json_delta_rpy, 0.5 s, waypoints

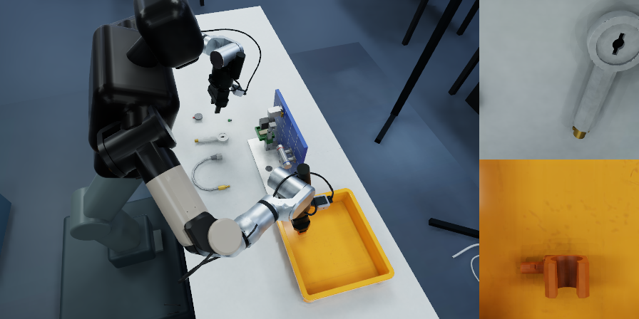R 400 -316 119, 24 3 -97, 0 -100 -3, 48. L 240 235 156, -23 -1 -97, 7 -100 0, 46. Camera 92 -727 1114, 15 57 -81, 97 -26 0

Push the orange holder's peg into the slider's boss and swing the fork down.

{"right": {"position": {"x": -0.2, "y": -4.3, "z": -2.1}, "rotation": {"roll": -2.1, "pitch": -1.6, "yaw": 1.6}}, "left": {"position": {"x": -0.5, "y": 0.2, "z": 0.7}, "rotation": {"roll": 0.1, "pitch": -0.1, "yaw": -0.2}, "grip": 0.85}}
